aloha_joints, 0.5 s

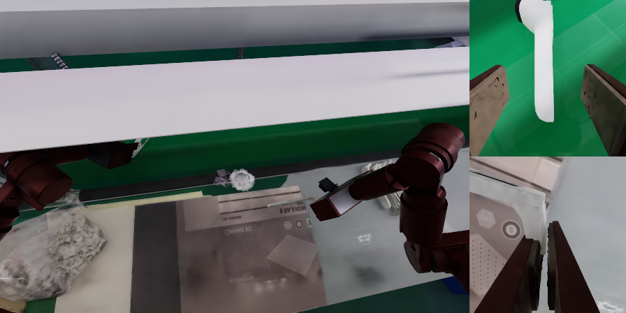R joints 143 -68 -100 -118 43 135 12, 372 -314 84, 7 8 -99, 35 -94 -5, 2. L joints 31 81 -44 -86 -25 66 -12, 645 199 54, 52 -37 -77, -58 -82 0, 45. Base. Head -10 64. Camera 273 -14 655, 42 -15 -89, -17 -98 8
[0.538, 1.412, -0.761, -1.496, -0.428, 1.150, -0.209, 0.61, 2.502, -1.186, -1.747, -2.066, 0.743, 2.348, 0.212, 0.03, 0.000, 0.000, 0.000, -0.176, 1.117]

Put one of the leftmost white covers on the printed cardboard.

[0.538, 1.412, -0.761, -1.496, -0.428, 1.150, -0.209, 0.60, 2.664, -1.200, -2.115, -2.076, 0.923, 2.320, 0.043, 0.00, 0.000, 0.000, 0.000, -0.176, 1.117]
